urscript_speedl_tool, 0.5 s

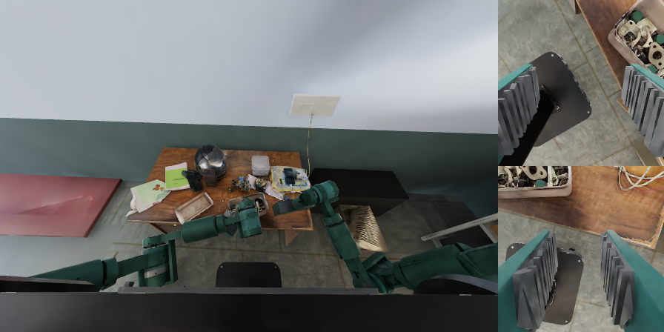R 175 746 310, -5 96 26, 98 0 21, 28. L -70 745 248, -22 97 14, 52 -1 85, 54. Base. Camera 1084, 0 79 61, 100 0 0

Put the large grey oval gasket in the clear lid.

speedl(in_tool([0.000, 0.000, 0.000, 0.00, 0.00, 0.00]), a=5) # right
rq_move(169) # right
speedl(in_tool([0.000, 0.000, 0.000, 0.00, 0.00, 0.00]), a=5) # left
rq_move(82) # left
set_base([0.046, -0.017, 0.000])
